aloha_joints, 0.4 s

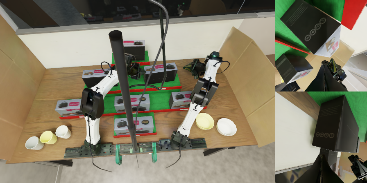R joints -32 129 123 -71 -57 92, 477 -383 217, 54 65 -53, -82 54 -18, 0. L joints -30 115 102 -26 28 -101, 448 -92 234, 37 -73 -58, 70 -19 69, 0. Camera -188 -26 972, 54 -1 -84, -6 -100 -3
[-0.523, 2.004, 1.779, -0.456, 0.482, -1.770, 0.00, -0.555, 2.253, 2.154, -1.246, -0.999, 1.600, 0.00]

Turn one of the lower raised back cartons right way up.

[-0.459, 2.063, 1.802, -0.417, 0.577, -1.832, 0.00, -0.517, 2.298, 2.230, -1.223, -1.007, 1.778, 0.00]
